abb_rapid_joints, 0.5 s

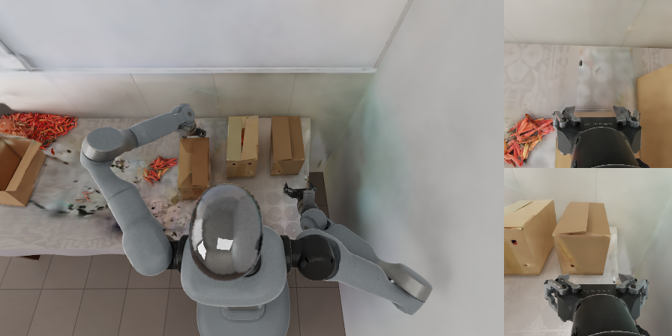R joints -99 27 16 135 61 -15 42, 391 -259 140, 82 5 -57, 6 -100 0, 102. L joints -38 -53 104 -78 -154 32 -38, 632 242 147, 31 2 -95, 6 -100 -1, 82. Camera -127 -45 1298, 45 0 -89, 0 -100 0
T_ROB_R: MoveAbsJ [-99.0,27.2,16.1,135.3,60.6,-14.5,42.0], vmax, fine, tool0;
T_ROB_R: g_MoveTo 101.6;
T_ROB_L: MoveAbsJ [-38.3,-53.3,103.5,-78.1,-154.3,31.7,-38.4], vmax, fine, tool0;
T_ROB_L: g_MoveTo 82.0;

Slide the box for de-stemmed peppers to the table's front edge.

T_ROB_R: g_MoveTo 101.8;
T_ROB_L: MoveAbsJ [-41.3,-46.4,103.1,-93.0,-156.0,27.6,-45.2], vmax, fine, tool0;
T_ROB_L: g_MoveTo 82.1;
